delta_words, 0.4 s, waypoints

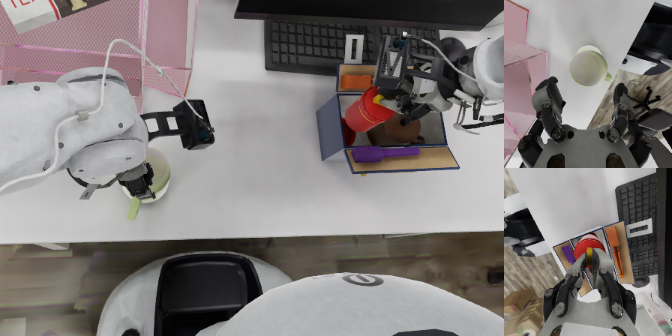R 382 634 272, -36 93 9, 25 0 97, 9. L -10 715 158, 17 98 5, 31 0 -95, 92. Camera 851, 23 95 22, 97 -24 0

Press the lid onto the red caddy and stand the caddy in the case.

R right 10 down 1 near 2 tipaway 0 close 9 L right 0 tipaway 0 open 1
